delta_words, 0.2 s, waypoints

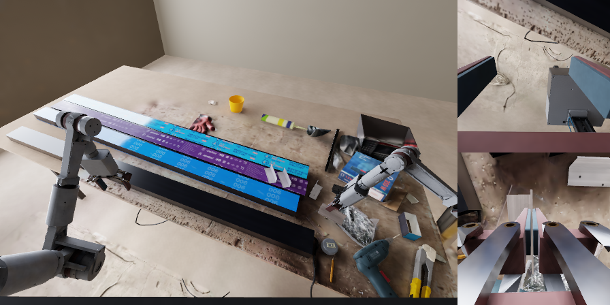R 404 710 400, -16 98 12, 60 -1 80, 2. L -408 611 420, -1 100 4, 100 1 1, 78. Base. Camera 803, 0 71 71, 100 0 0

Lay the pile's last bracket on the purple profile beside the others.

R left 11 up 6 away 74 tipaway 2 cw 14 tipright 1 close 2 L up 1 tipaway 0 B500500500
